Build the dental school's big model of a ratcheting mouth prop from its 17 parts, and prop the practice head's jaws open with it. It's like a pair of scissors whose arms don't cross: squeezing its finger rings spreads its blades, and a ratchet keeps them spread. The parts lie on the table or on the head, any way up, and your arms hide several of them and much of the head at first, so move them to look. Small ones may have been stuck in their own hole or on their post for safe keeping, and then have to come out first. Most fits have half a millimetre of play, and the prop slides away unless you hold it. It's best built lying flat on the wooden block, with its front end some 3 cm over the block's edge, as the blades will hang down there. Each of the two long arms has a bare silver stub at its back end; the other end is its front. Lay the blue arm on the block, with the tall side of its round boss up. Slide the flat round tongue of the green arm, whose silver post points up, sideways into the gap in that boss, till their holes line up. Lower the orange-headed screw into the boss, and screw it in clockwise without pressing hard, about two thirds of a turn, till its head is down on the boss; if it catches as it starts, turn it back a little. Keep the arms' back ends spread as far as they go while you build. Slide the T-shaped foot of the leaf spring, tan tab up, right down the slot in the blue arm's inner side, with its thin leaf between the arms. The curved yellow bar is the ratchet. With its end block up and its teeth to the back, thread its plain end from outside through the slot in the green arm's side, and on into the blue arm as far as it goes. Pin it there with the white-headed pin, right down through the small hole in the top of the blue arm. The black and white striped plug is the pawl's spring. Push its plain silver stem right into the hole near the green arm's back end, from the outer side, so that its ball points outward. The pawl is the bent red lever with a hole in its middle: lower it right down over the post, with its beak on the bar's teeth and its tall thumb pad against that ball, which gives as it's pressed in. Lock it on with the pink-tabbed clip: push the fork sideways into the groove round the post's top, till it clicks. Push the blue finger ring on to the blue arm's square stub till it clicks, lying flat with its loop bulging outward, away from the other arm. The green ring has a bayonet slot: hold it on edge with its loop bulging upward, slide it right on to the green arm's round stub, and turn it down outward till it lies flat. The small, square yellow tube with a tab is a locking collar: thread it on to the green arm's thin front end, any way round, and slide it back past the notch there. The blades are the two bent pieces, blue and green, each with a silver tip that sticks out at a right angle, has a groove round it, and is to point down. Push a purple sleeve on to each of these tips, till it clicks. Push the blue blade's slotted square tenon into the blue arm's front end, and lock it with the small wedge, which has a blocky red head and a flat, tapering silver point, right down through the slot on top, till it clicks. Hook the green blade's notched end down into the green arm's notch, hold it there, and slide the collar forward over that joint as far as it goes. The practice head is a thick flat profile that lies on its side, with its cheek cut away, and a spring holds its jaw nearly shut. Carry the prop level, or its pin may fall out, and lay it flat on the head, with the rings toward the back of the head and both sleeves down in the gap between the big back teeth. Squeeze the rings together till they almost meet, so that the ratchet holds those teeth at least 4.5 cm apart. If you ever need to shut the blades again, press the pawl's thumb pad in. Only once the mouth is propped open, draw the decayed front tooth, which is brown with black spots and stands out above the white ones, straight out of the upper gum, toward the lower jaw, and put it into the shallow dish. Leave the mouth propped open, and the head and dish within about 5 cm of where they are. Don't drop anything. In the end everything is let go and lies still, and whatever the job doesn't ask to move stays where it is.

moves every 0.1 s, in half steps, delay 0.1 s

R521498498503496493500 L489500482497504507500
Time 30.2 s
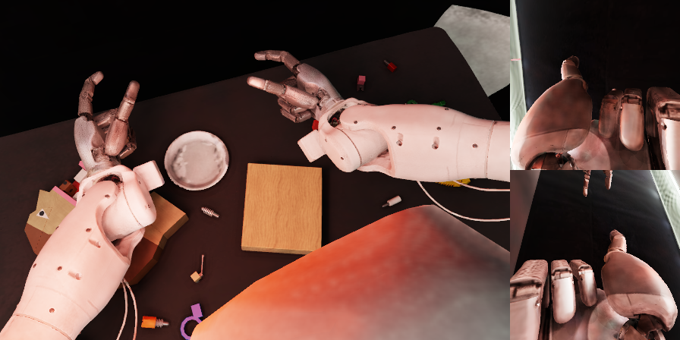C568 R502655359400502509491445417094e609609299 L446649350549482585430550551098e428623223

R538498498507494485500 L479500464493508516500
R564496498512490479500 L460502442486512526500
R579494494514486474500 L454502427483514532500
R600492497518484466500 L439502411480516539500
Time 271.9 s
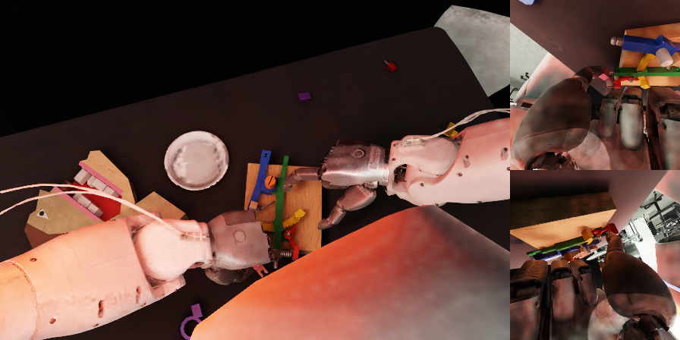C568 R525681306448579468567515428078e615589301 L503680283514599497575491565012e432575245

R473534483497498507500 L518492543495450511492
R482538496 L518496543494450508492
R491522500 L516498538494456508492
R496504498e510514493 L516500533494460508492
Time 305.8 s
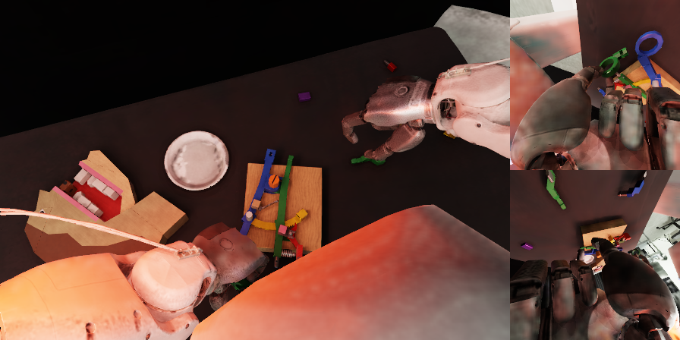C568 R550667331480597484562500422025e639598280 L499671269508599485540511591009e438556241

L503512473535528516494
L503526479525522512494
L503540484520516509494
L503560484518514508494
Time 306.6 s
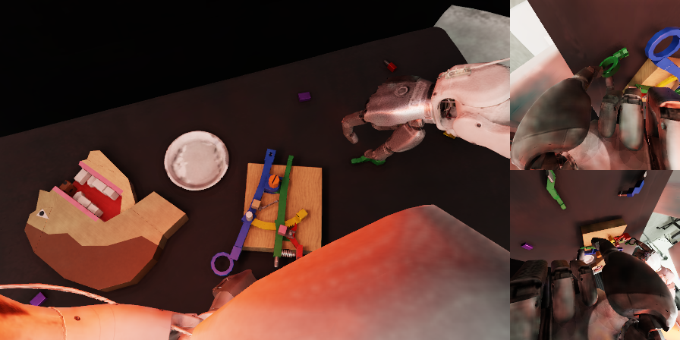C568 R550667331480597484562500422025e639598280 L500690263494599514560493580009e436574248

L501506498e490512493
Le492504494
hold
hold
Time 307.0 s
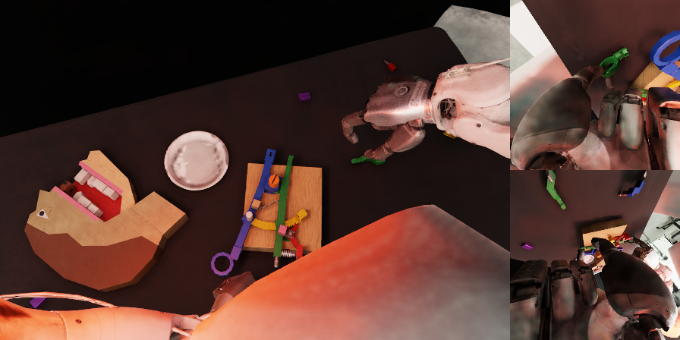C568 R550667331480597484562500422025e639598280 L500691263494599514560493580009e435578248

hold
L500506500500504500494
L501512498
L501512498e473528477
L500508500e463532466
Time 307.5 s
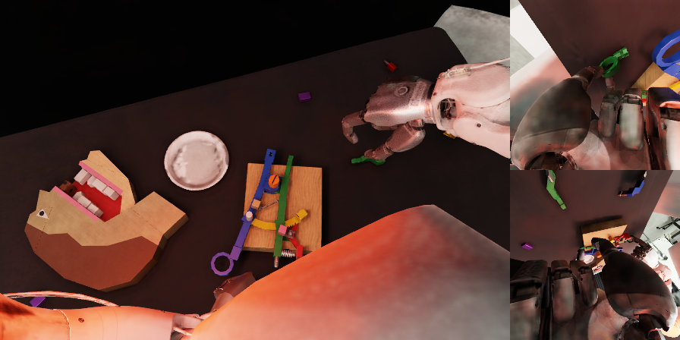C568 R550667331480597484562500422025e639598280 L500692262494599514562493578009e434579247

L498504499498500499519
L500502500498500499519
L500500500500500500513
hold
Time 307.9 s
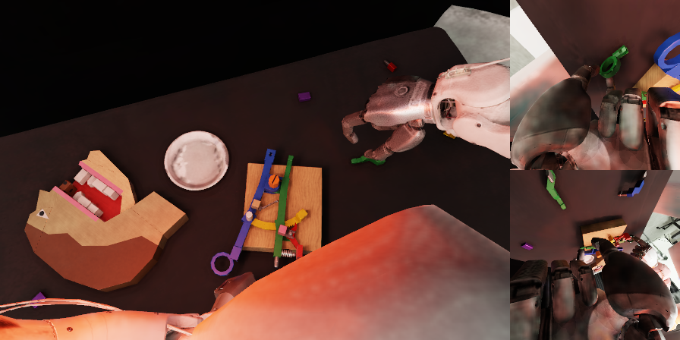C568 R550667331480597484562500422025e639598280 L500693262494599513562493579023e431582244

hold
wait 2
L501482498
L501464498
L488462501499496497500e461486450
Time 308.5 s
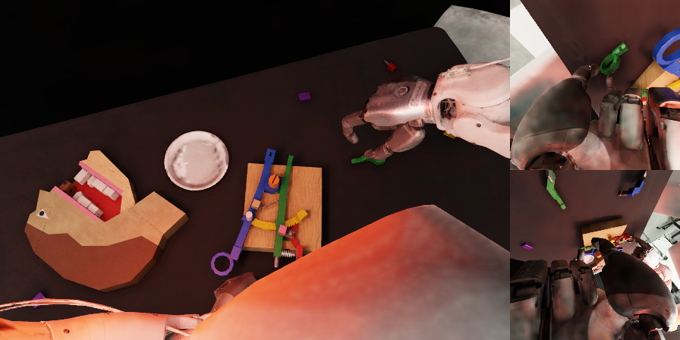C568 R550667331480597484562500422025e639598280 L500689262494599513562493579023e428580241

L477464507497492497500e452494432
L452470520495482491500
L430476528494474489500
L409474536494466484500
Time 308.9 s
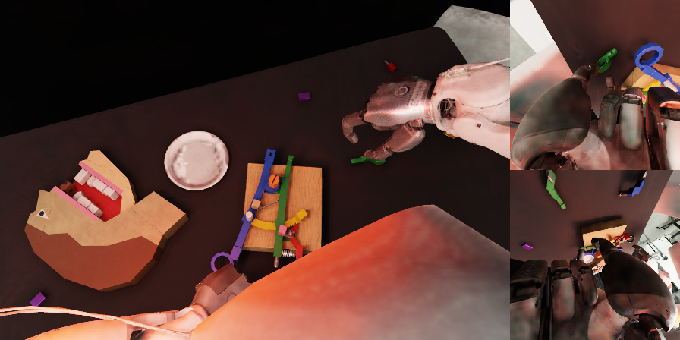C568 R550667331480597484562500422025e639598280 L491683265498600509551493586023e420577227

L396470541491462481500e462488390
L388468544491460481500e471494395
L388466544491460481500
L388466544491460481500
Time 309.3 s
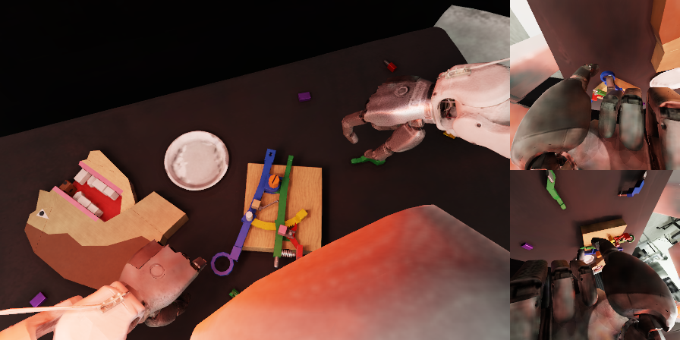C568 R550667331480597484562500422025e639598280 L467676274511599504523494597023e415574208

L388468544491460481500
L401470539492464483500
L412474535494468484500
L433480527495476487500
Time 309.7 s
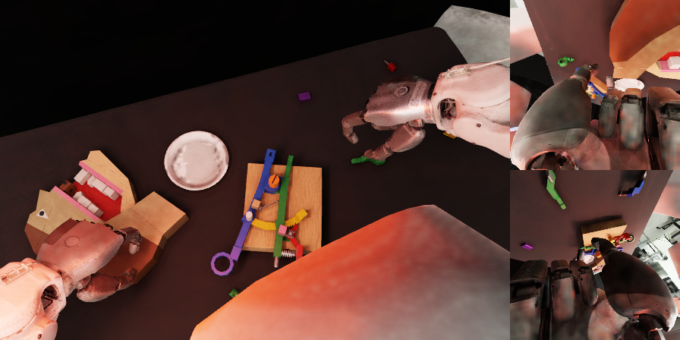C568 R550667331480597484562500422025e639598280 L445670283524597503495499600023e413575198

L450486519495484491500
L474492510497492497500
L495498502
hold
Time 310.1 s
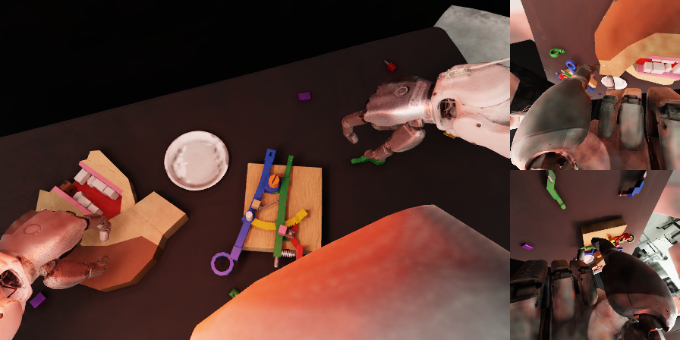C568 R550667331480597484562500422025e639598280 L439668285527596502487501599023e413575197

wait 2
R489502486502492501500
R477506472501484503500
R462508452501474503500
R454508442502466501500
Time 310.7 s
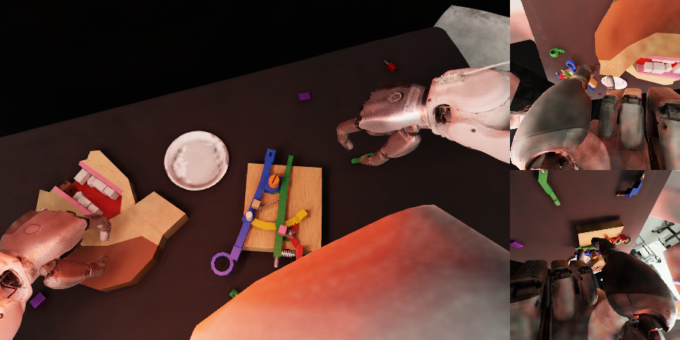C568 R545669324482597483573501432025e637600281 L439668285527596502487501599023e413575197

R443510428501458503500
R434512417503454503500
R430512413503450503500
R430512411503450503500
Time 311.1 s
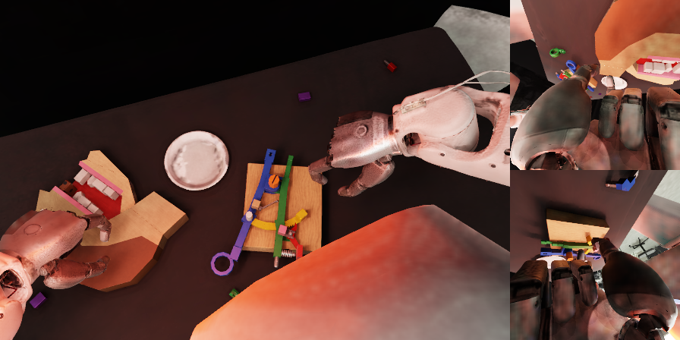C568 R533671309486597479590503457025e631605285 L439668285527596502487501599023e413575197

R430514411503450503500
R430514411501450503500
R428514412501450503500
R430516413503450503500e418510544
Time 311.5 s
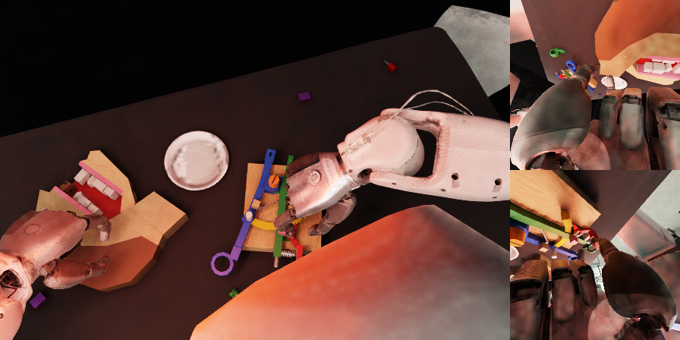C568 R517675288494597476600506497025e616612293 L439668285527596502487501599023e413575197

R431522414502452505500e409502545
R432524417503452503500
R442524425503458503500
R448520435501464503500
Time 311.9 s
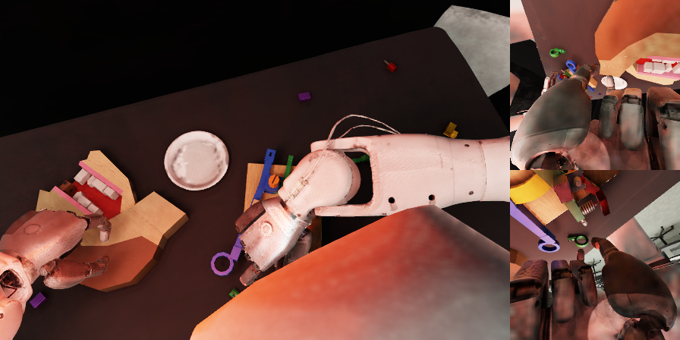C568 R504681272499597477595508529025e598614300 L439668285527596502487501599023e413575197

R461516450502472501500e423486520
R469512462501478503500
R484506482501488503500
R496500494e489492504
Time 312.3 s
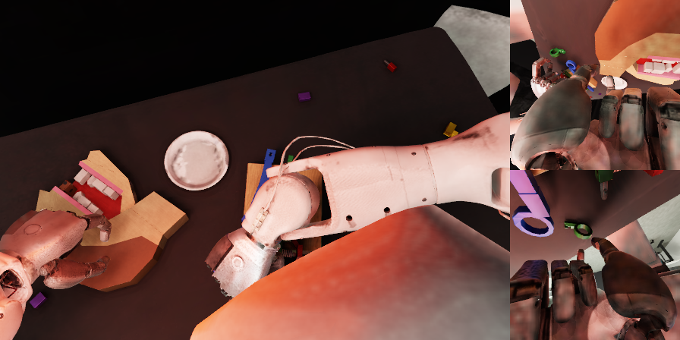C568 R499683266501597477591509541025e588613302 L439668285527596502487501599023e413575197

hold
hold
hold
hold
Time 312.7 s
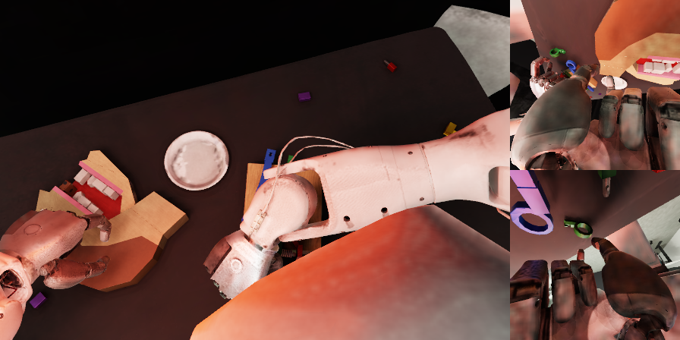C568 R499683266501597478591509542025e587613302 L439668285527596502487501599023e413575197

R501512498501500498512
R501522498501500498512
R499524497500498500506
R498520499e475476511
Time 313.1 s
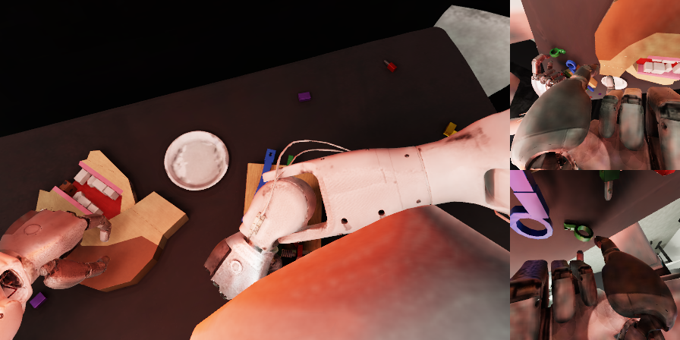C568 R499687266501597478590508542035e585612302 L439668285527596502487501599023e413575197

R501518498e474468514
R499514502
R501514498
R501514498e480482506
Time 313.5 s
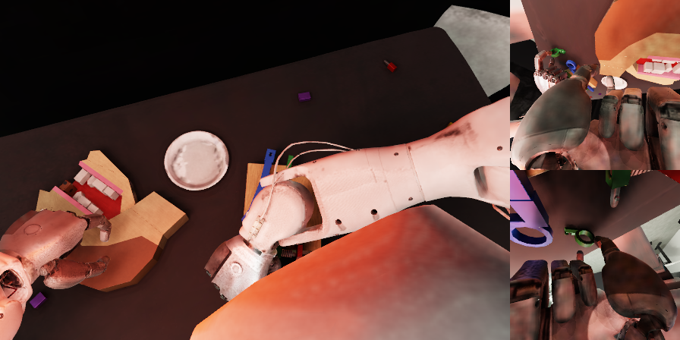C568 R499690265501597478590508542035e581609304 L439668285527596502487501599023e413575197

R501514498e474474508
R499504502501500498463
R500500500501500498463
R500500500500500500491
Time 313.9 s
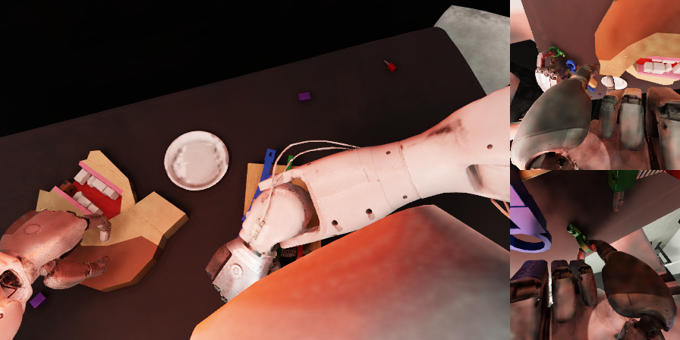C568 R499691265502597478590508542007e579607304 L439668285527596502487501599023e413575197

hold
hold
hold
R500492500
R500482500
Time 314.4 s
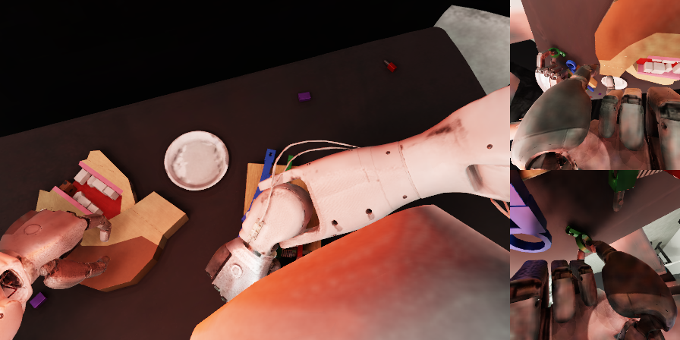C568 R499691265502597478590508542007e579606305 L439668285527596502487501599023e413575197

R499474502
R500472500e488456512
R500482500e482456511
R499494502
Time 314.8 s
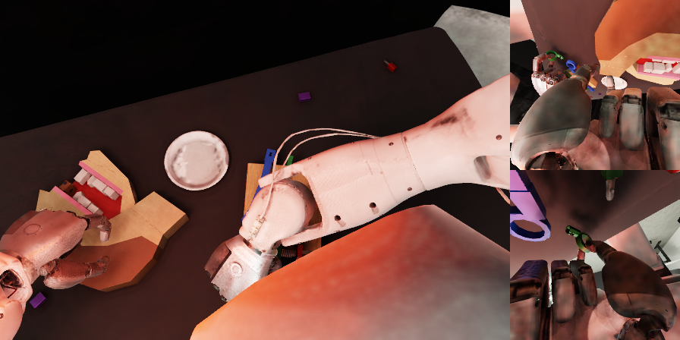C568 R499686265502597478590508542007e578601306 L439668285527596502487501599023e413575197

hold
hold
hold
R505496502498508499496 L519506498502500495534
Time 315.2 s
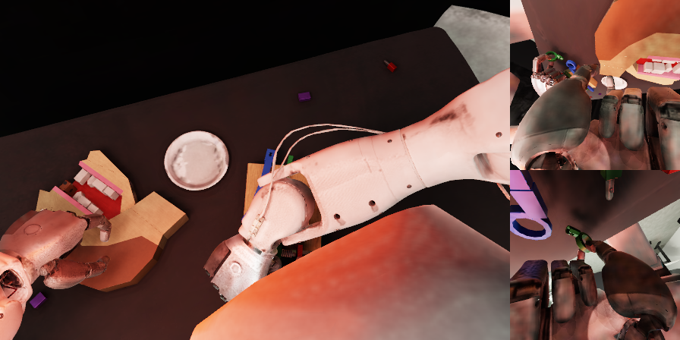C568 R499686265502597478590508542007e579600306 L439668285527596502487501599023e413576197

R513492506497518501496 L535512496503498488534
R522488510496528500496 L555520494506498481518
R528484511494536499496e560484503 L571524493509498475500
R534482513493542501496e574486496 L589530488510496469500
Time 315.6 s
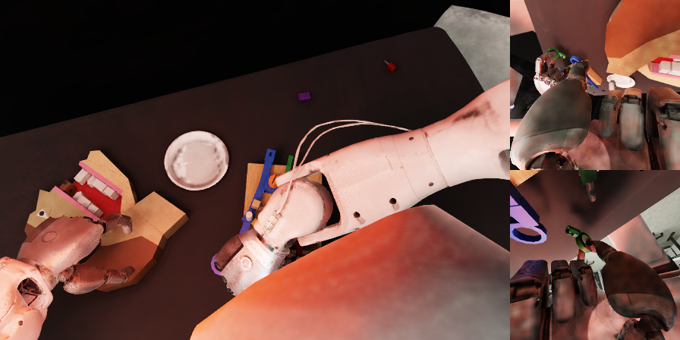C568 R503683266497597474597509523007e588599306 L451672284540591507486498599056e413579200

R538478517491546500496 L602534487509494465500
R535482514491542500496 L605538486509496465500
R530486511493536501496 L602538487509496467500
R521498507496526500496 L586532489508498473500
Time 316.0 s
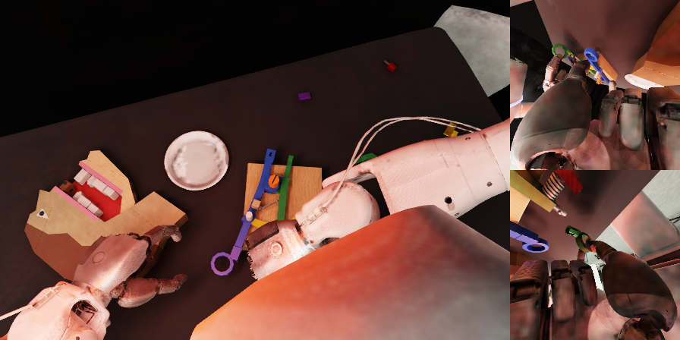C568 R510679269487595471599511490007e603597304 L475680282563576517480495598056e414589208

R513510506498516499496 L571528488506498476500
R505506502498508499496 L548530496504498486500
L529534500
L514518502e504526502
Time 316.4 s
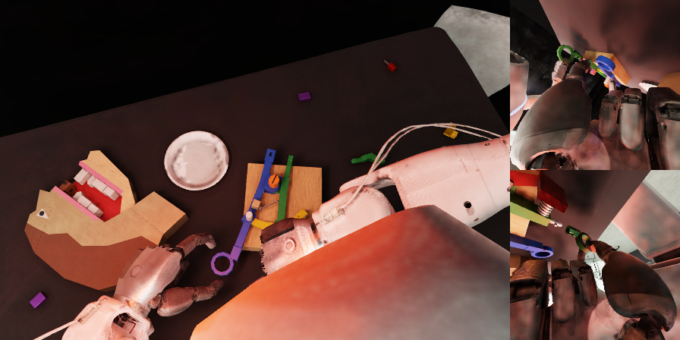C568 R511680269486595471598510485007e606598303 L483686281569570519479494598056e415596214

L504504502e499514488
hold
hold
hold
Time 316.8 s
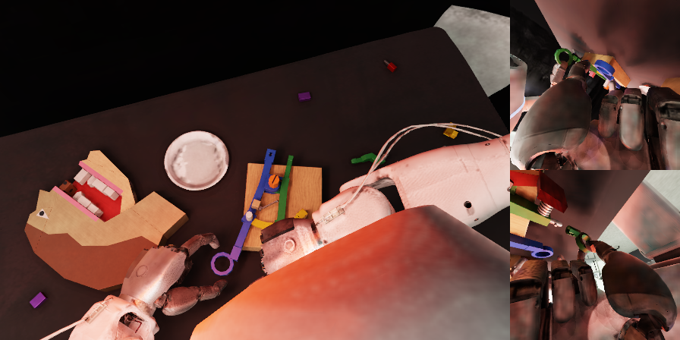C568 R511680269486595471598510485007e606598303 L484686281569570519479494598056e415598214

hold
R501502503 L503502499501502498500
R502504505 L502506501
R502504505498498499496 L502508501501500498500
R502504505 L504506502e500518489
R499502506 L504506502503500499500e500518485
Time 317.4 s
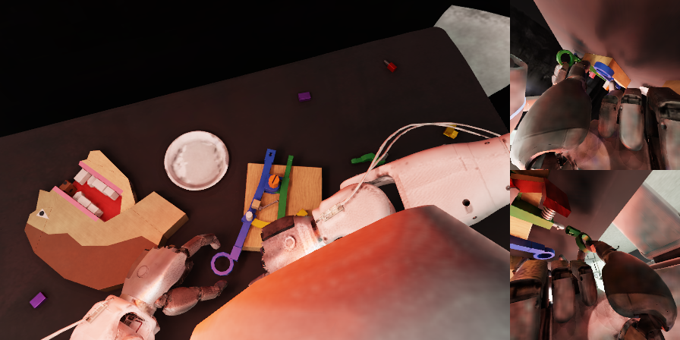C568 R512681270486594470598510485007e606598303 L484688281570569519480493598056e416600214

L500506500
L502504501
L502504501
L502506501503500499500
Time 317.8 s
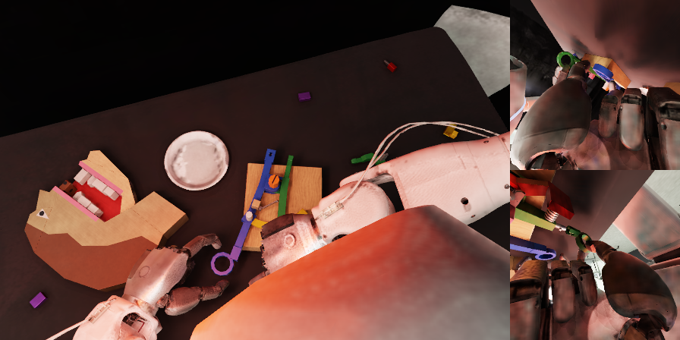C568 R512681271486594470598510485007e606598303 L484689281570569520479493598056e416602213

L502506501e501518487
L504506502e500518485
L500504500501498498460
L500500500501500498460
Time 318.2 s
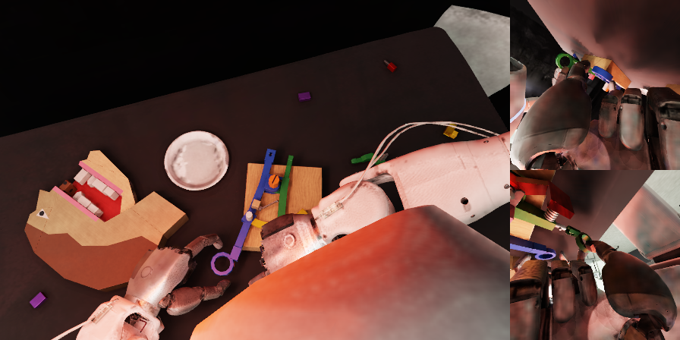C568 R512681271486594470598510485007e606598303 L485690281571568521479492597038e416604212

L498500499500500500465
L500500500500500500465
L500500500500500500465
hold
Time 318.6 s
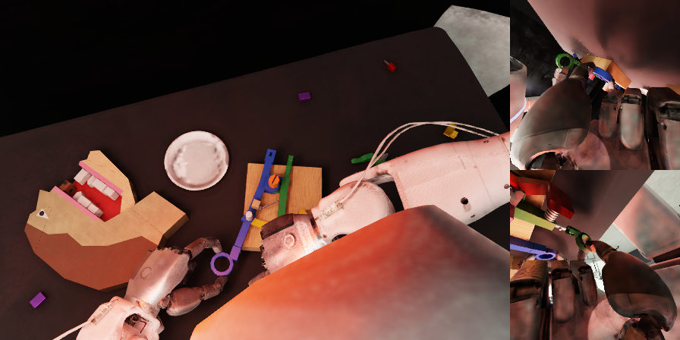C568 R512681271486594470598510485007e606598303 L485690281571568521479492597038e416605211

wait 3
R501500503
R502500505
R501500507
R500500509
R500500509
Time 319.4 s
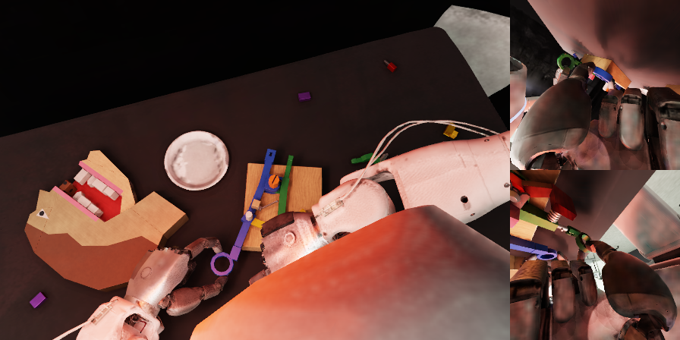C568 R512681272486594470598510486007e606597303 L485690281571568521479492597038e416605211

R501500507
R500500504
hold
hold
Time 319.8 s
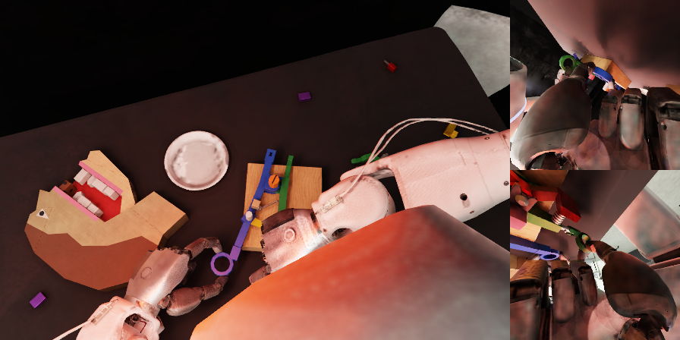C568 R512681273486594470598510486007e606597303 L485690281571568521479492597038e416605211

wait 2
R501500503
R501500507498498499496
R501500507
R500500504
R500500504
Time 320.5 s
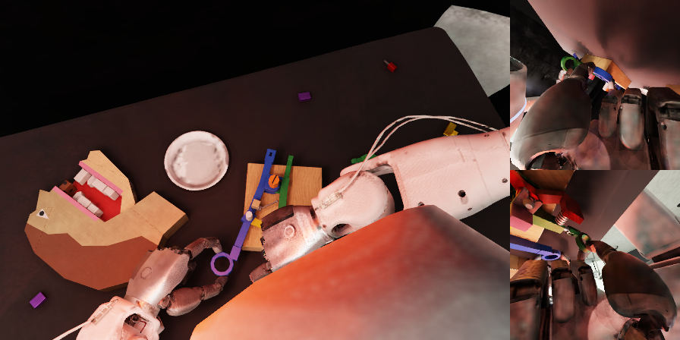C568 R512681274487594469599509486007e606597303 L485690281571568521479492597038e416605211

R501500507
R500500509
R499500506
R500500504
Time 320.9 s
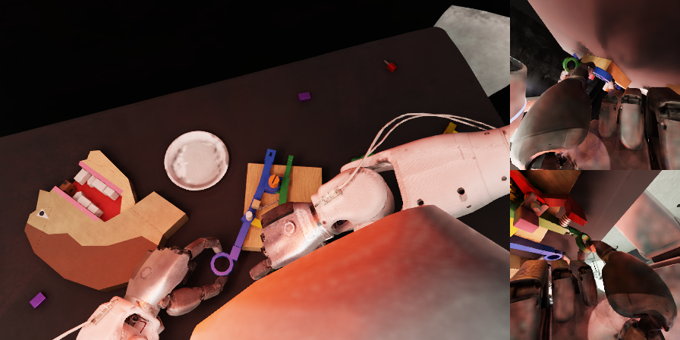C568 R512681276487594469599509486007e606597304 L485690281571568521479492597038e416605211

R502498505
R501498507
R499500506
hold
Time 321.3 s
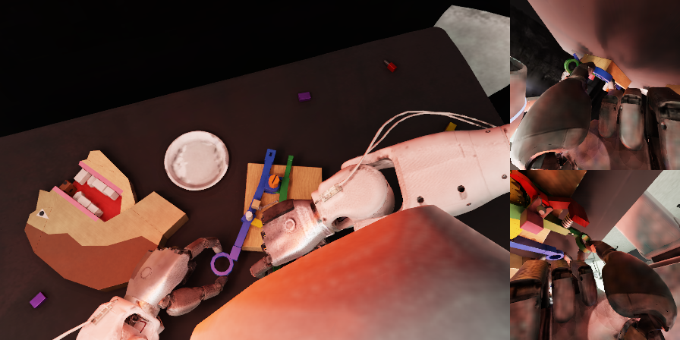C568 R512681277487594469599509486007e606597304 L485690281571568521479492597038e416605211

hold
hold
hold
R502500501499500506496
R506500501500498515496
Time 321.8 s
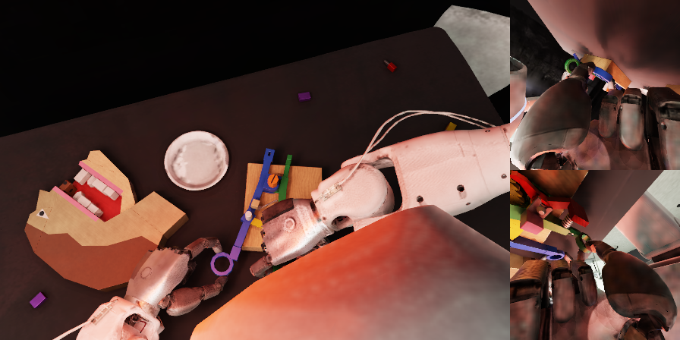C568 R512681277485594469598511486007e607597303 L485690281571568521479492597038e416605211

R508502501501498518496
R506502501502500519496
R507502499502500521496
R507504499502500521496
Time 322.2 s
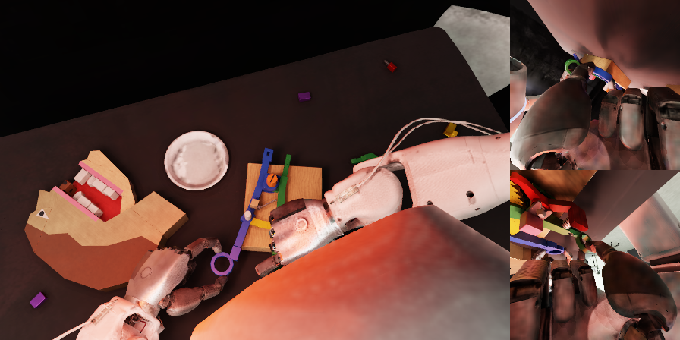C568 R513681277471591470596526487007e611599301 L485690281571568521479492597038e416605211

R509504500502500519496
R507504499502500519496
R507504499502502521496
R507504499500502520496
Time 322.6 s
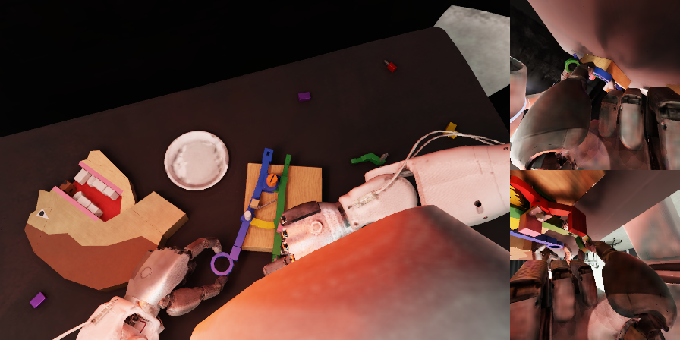C568 R514681277457586472590541488007e614602299 L485690281571568521479492597038e416605211

R507504499500500520496
R507504499502500521496
R507504499502500519496
R505504498502500519496
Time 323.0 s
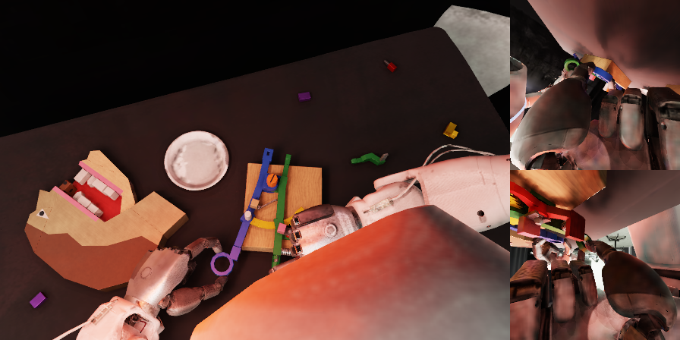C568 R516682277445579472583554489007e616605297 L485690281571568521479492597038e416605211

R504504500502500521496
R505504498502500521496e514534478
R505504498502500519496e517538473
R508506497501502516496
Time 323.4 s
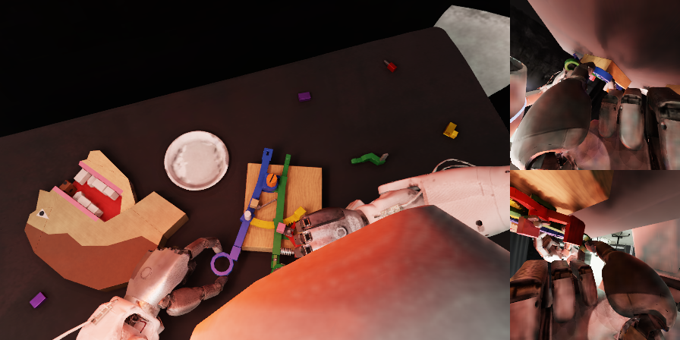C568 R517683277434570474574566490007e617610294 L485690281571568521479492597038e416605211

R503504499500500509496
hold
hold
hold
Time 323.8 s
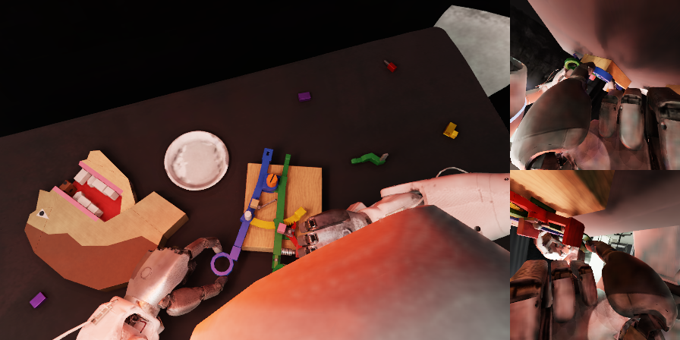C568 R517683277431567474571569490007e618613292 L485690281571568521479492597038e416605211

hold
R501500498500500500519
R501500498500500500519
R500500500500500500513
hold
